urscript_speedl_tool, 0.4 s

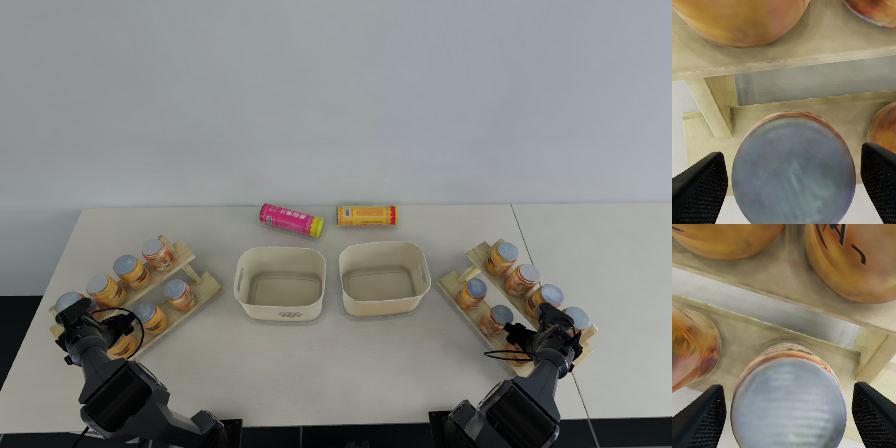R 510 959 281, 22 94 27, 78 0 -63, 74. L -563 959 298, -24 94 26, 73 0 68, 73. Camera 1085, 1 82 57, 100 -1 0

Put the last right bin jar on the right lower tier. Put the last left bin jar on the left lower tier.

speedl(in_tool([0.008, -0.001, -0.062, 0.01, 0.00, 0.00]), a=5) # right
rq_move(75) # right
speedl(in_tool([0.008, 0.001, -0.063, 0.00, 0.01, 0.00]), a=5) # left
rq_move(75) # left
